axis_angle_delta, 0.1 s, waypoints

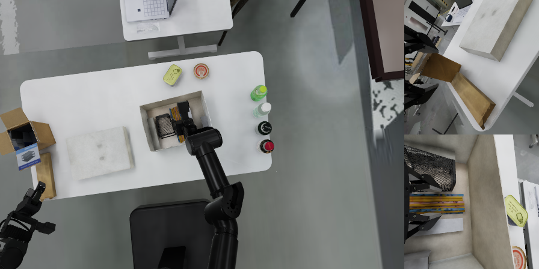R 624 -158 62, 41 25 -88, 14 -97 -21, 43. L 394 458 184, 70 3 -71, -40 85 -35, 60. Camera 470 -233 1366, 6 -2 -100, -11 -99 1

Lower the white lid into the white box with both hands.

right position: 0.3 -1.0 5.5; rotation: -0.48 -0.88 0.06 1.3; gripper: 4.3
left position: 0.0 0.0 0.0; rotation: 0.63 -0.24 -0.74 0.8; gripper: 6.0
